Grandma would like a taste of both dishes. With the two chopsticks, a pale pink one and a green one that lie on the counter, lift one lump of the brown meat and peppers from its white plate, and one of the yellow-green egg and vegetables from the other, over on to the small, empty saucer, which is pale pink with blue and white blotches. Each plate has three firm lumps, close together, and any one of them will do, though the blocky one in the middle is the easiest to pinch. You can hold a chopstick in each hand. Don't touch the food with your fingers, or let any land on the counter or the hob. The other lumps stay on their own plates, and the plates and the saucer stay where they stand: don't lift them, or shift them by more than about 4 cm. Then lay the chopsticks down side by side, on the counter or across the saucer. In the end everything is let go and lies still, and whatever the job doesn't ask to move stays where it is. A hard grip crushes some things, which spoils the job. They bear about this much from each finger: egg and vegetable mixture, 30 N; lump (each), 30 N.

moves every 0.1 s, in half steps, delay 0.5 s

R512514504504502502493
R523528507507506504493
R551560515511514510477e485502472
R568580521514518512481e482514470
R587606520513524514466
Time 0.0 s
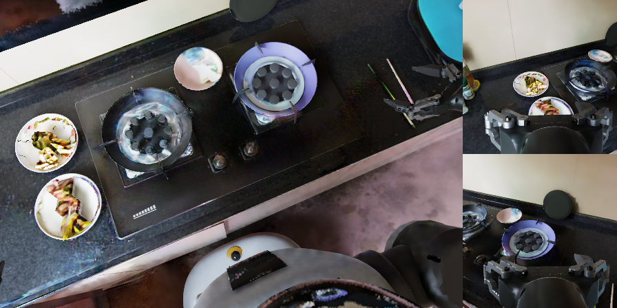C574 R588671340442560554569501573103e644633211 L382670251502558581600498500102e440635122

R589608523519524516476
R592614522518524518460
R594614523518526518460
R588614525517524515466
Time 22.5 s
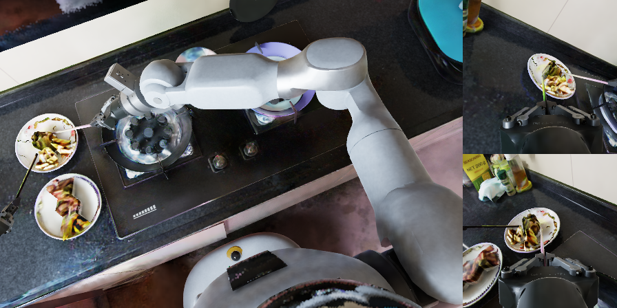C574 R406717333425566496518526595005e550645328 L368718287504559581581451532004e392621156

R502502492 L506496505
R501502494 L504496505
R499502493 L504496505
R499502493 L504496505
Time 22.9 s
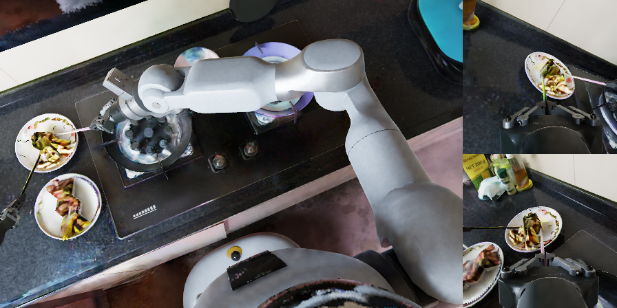C574 R405718331425566497519527594005e549645328 L370719290504560580581451533004e391621158

R499502493 L504494505
R501502494 L503496504
R500500496 L503496504
R500500496 L503496504
R500500496 L501496503
R500500496
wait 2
R499482497 L501482503
R499466497 L501464503
R496442498 L501444503
R496430498 L501434503
R496438500 L501444503
R496452500e502462510 L503458504
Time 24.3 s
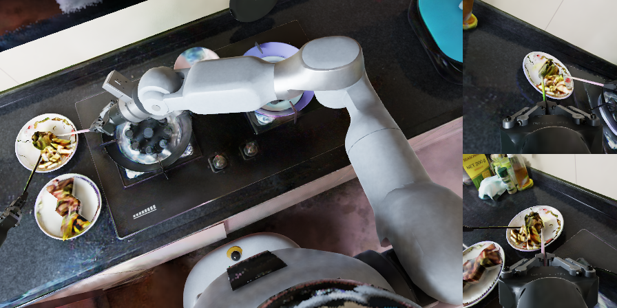C574 R406718331426567497519526595005e549642329 L371718290504560580581451532004e391621157

R497474496e499470506 L504482502
R498488499 L504494502
R497496496
R497496496
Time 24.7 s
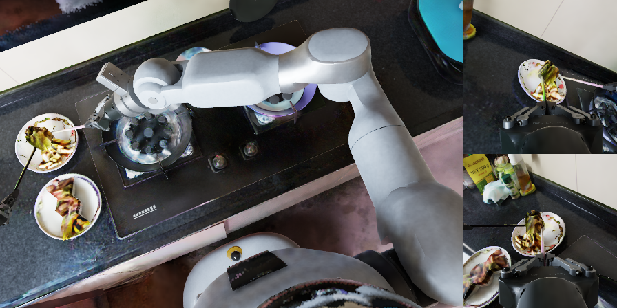C574 R406709331426567497519526595005e550639330 L370708290504559580581451532004e395622153

R497496496
R497496496
R497496496
R497496496
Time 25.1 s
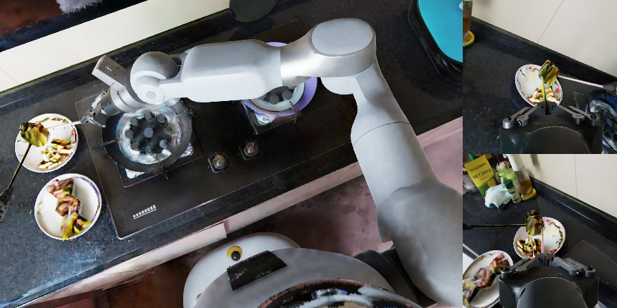C574 R406705331426567497519526595005e550635331 L370704291504559581581451532004e396623151

R497496496
R497496496
R497498496
R499498497
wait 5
R508494502 L506492505
R515488506500502500496 L513486509
R531476514500504500496 L526472520502504501500
R545470518501506498496e543464513 L535462527502506501500
R567464528501510498496e565456513 L553454541504510502500
R584464534503510499496 L567454550504512502500
R602482541503512499496 L584468559503514499500
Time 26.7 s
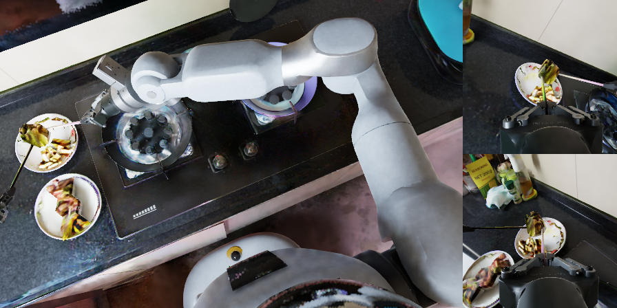C574 R407703331425566497519526595005e553633332 L372704291504560580581451533004e396623151

R612494544501514498496 L591482564503514499500
R617504544501514498496 L594492566502516501500
R615506543501514498496 L594496566502516501500
R613508542501514498496 L594496566500514500500
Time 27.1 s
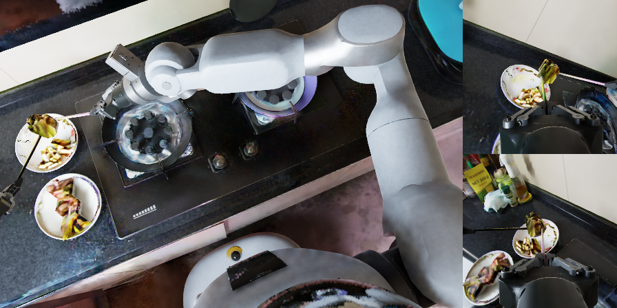C574 R416696334425566500524527593005e562629333 L380698296507560580582451529004e395623152

R614508541501514498496 L593496564500514500500
R614508541501514498496 L595498564502516501500
R614510541501514498496 L592500565502516501500
R611508541500514500496 L592500565500516500500
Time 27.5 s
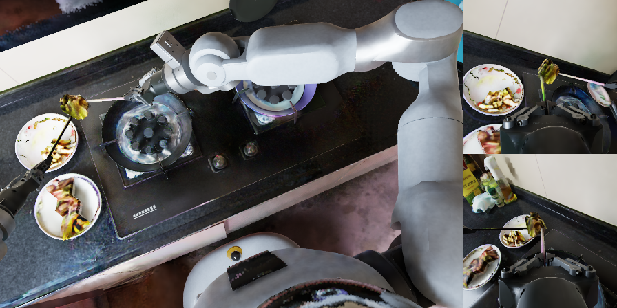C574 R440694344425566508533526591005e585625332 L400695310516559579585451519004e388620165

R611508541498514499496 L591498567500514500500
R609506542499514497496 L589498568502514501500
R609506542501514498496 L588498570502514501500e497498606
R602506537501514498496 L581498566502514501500e503500600
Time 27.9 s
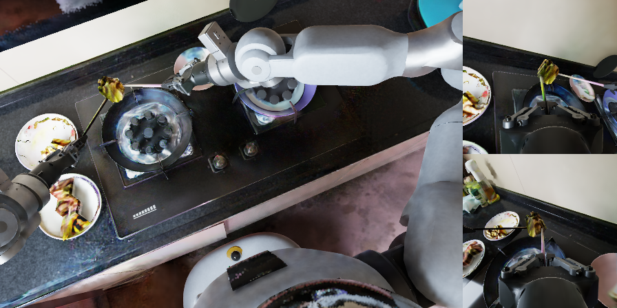C574 R460694352426566515541526587005e602624326 L416695321523559577586451512004e381616180

R598508537501514498496 L576494566504512502500
R583508531499510497496 L562492559504510502500
R574510527498510499496e539504459 L553492554502508501500
R561512522498508499496e530506468 L539492547502506501500
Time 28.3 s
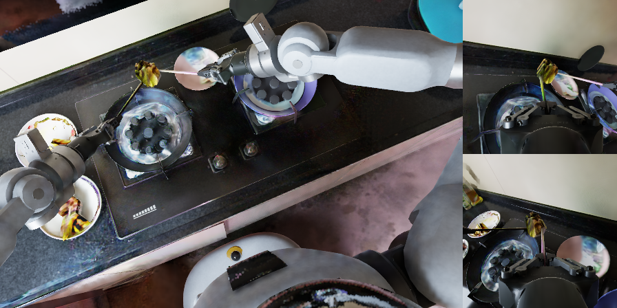C574 R481695360428566522550526583005e618622317 L436696334531559574587450503005e378612202

R554516517499506497496 L531490541504504502500
R541516512500504496496 L519488532
R535516511498504495496 L512486529504502500500
R524516506 L502488521
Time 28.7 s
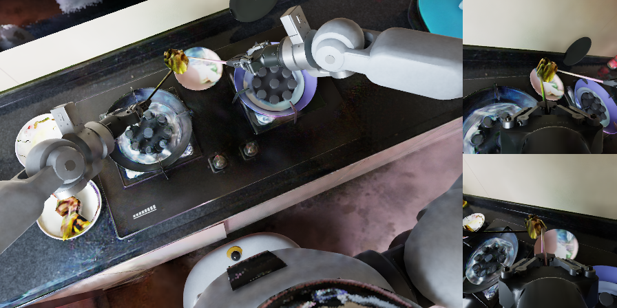C574 R499694368430565529557526578005e630621307 L453697345538560570587450496005e380612221

R516514504 L498486517e504488509
R512512504 L495486513e502488505
R512512504 L495486513
R512514504 L495486513
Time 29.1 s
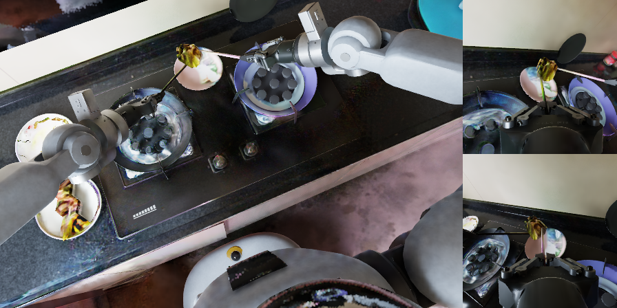C574 R506694370431565531559526577005e633621303 L459698349540560569587451493005e382612229

R510512503 L495486513
R508508502 L495490509
R505504503 L497494505
R505500507 L491508500
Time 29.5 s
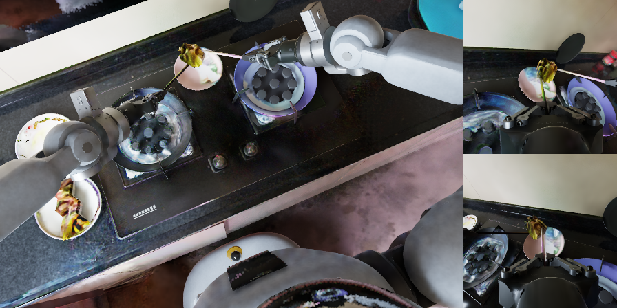C574 R507694371431566531559526577005e634621303 L459698350540560569587450493005e382611230

R504498509 L492508498
R505498507 L495508497
R504498506 L496506498
R504498506 L496504498
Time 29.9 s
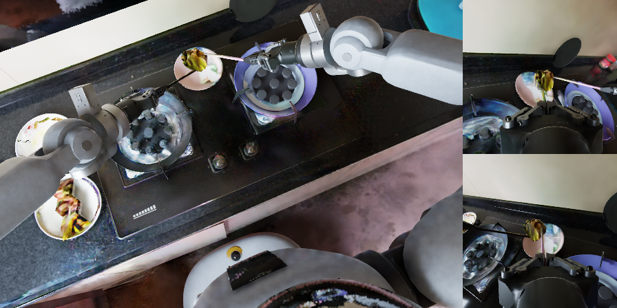C574 R507696370432567530559526576005e634621303 L460695352541558570586450491004e382610230

R502498505 L498502499
R500498504
hold
hold
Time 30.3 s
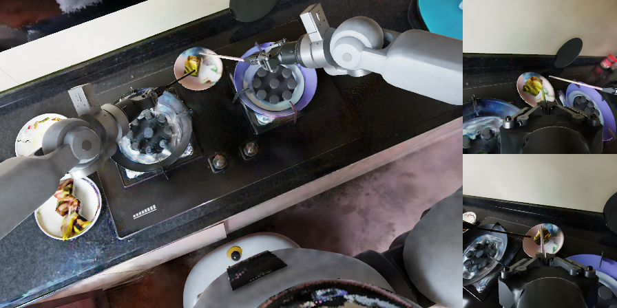C574 R508696370432567530559526576005e634621303 L459695352540559570587451492004e382610230

hold
R499500506500498500496 L514504498504496506500
R499500511498494499496 L529506497509494514500
R499498520497488496496 L565510488511494522500
